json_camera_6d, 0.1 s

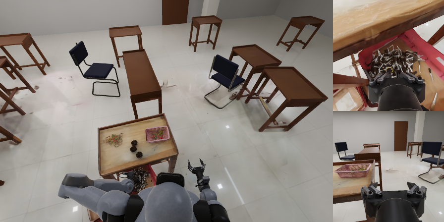R 221 386 1149, -13 -54 83, 99 -8 10, 90. L -269 605 1300, 6 25 97, 99 10 -8, 14. Camera 1427, 1 -66 -75
{"right": {"position": [0.221, 0.386, 1.149], "rotation": [-0.016, -0.840, -0.543, 0.992, -0.082, 0.097], "gripper": 0.090}, "left": {"position": [-0.269, 0.605, 1.300], "rotation": [0.121, -0.963, 0.241, 0.991, 0.104, -0.084], "gripper": 0.014}}

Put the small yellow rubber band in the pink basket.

{"right": {"position": [0.221, 0.386, 1.149], "rotation": [-0.016, -0.840, -0.543, 0.992, -0.082, 0.097], "gripper": 0.090}, "left": {"position": [-0.272, 0.610, 1.306], "rotation": [0.121, -0.962, 0.245, 0.991, 0.106, -0.076], "gripper": 0.015}}
